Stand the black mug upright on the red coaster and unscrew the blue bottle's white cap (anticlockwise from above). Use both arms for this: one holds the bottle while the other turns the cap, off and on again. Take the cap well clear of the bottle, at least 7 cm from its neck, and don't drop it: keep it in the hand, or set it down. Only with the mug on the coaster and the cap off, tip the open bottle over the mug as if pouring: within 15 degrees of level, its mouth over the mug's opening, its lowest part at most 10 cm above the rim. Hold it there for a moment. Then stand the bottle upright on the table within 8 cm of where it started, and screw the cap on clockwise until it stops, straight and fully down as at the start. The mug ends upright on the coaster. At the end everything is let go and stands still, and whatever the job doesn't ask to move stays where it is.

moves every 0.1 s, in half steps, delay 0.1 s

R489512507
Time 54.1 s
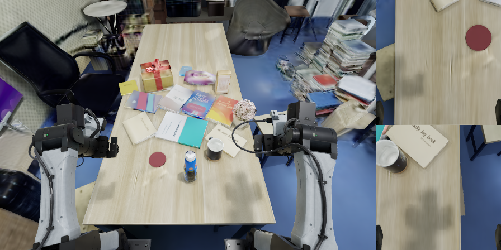C551 R570642338499587548600500502098 L424645337499590543600500502098

R480522516
R456552533500498500500
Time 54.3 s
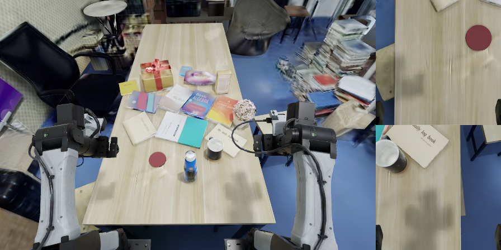C551 R570643338499588548600500502098 L424645337499590543600500502098

R436572544500496500500
R421592549500496502500
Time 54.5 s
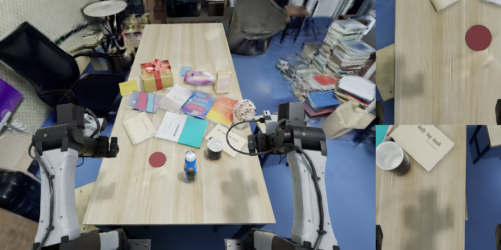C551 R565648343497587549600499506098 L424645337499590543600500502098

R419596552500498502500
R421604555498496502500
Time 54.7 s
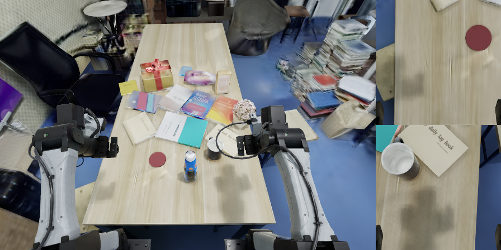C551 R557656348495586550599500511098 L424645337499590543600500502098

R422610559496496500500
R424616559494492499500
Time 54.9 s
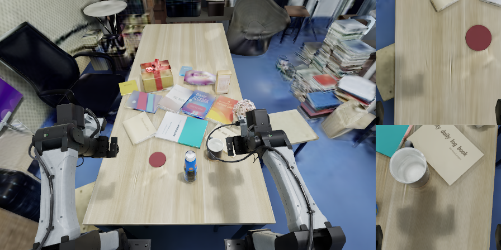C551 R550664354493586551599500514098 L424645337499590543600500502098

R426616559496488500500
R439606553496488500500
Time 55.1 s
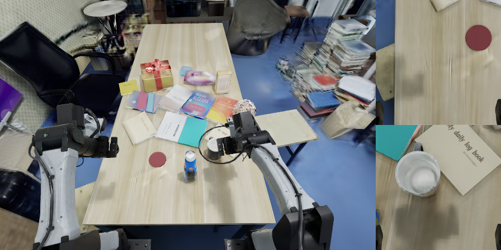C551 R543673360490586550598500518098 L424645337499590543600500502098

R448596544496486500500
R468570530496490500500
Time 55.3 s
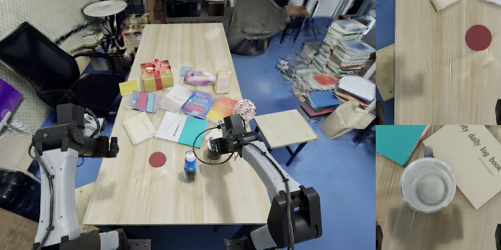C551 R538682365488586550597500522098 L424645337499590543600500502098

R480550518498492500500
R489526507498494500500
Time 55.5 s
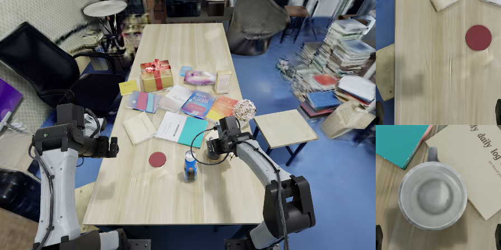C551 R536688368488586549597500524098 L424645337499590543600500502098

R490512501
R490508499
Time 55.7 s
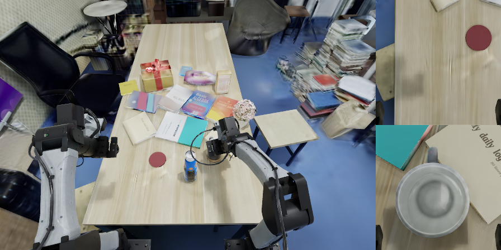C551 R535689369488586549597500524098 L424645337499590543600500502098

R490506499
R490506499
R492506499
R492506499
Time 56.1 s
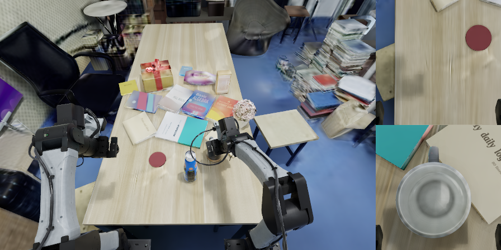C551 R535690368488587549597500525098 L424645337499590543600500502098

R494502499
hold
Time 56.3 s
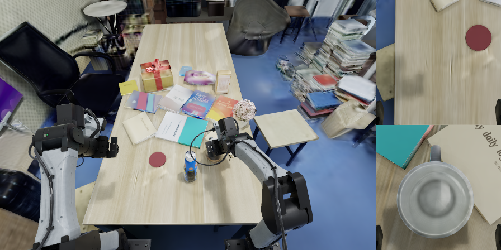C551 R535690368487587548597500526098 L424645337499590543600500502098

hold
hold
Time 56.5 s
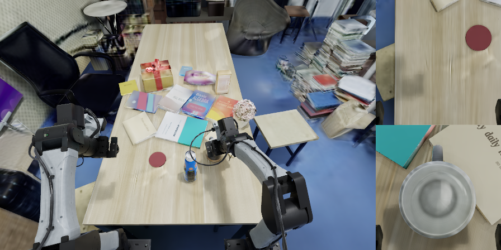C551 R534690368487587548597500526098 L424645337499590543600500502098

hold
R499510506
R497518510
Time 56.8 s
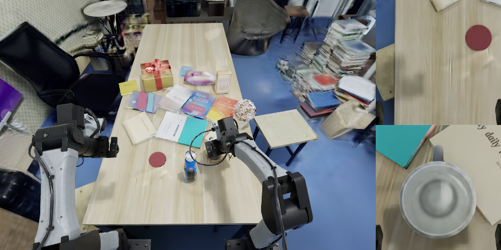C551 R534690369487587548597500526098 L424645337499590543600500502098

R494542519
R491560525
